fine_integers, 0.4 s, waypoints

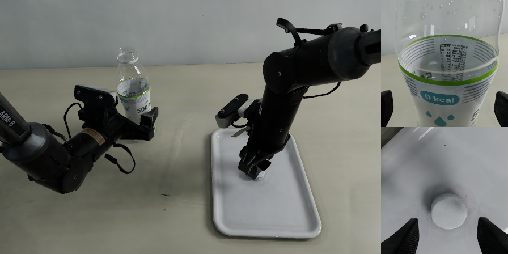R 305 -151 45, 1 2 -100, 74 -67 0, 58. L 430 111 92, 90 -39 -19, -40 -92 -1, 99. Camera -13 0 470, 71 -2 -71, -4 -100 0
30508,-15091,4535,-28636,-12705,-290,5765,43032,11116,9150,21965,-4673,18161,9900

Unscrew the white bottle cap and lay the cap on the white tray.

28010,-16305,9575,-28503,-12641,-2536,5838,39290,12618,12016,22678,-4798,17394,9975
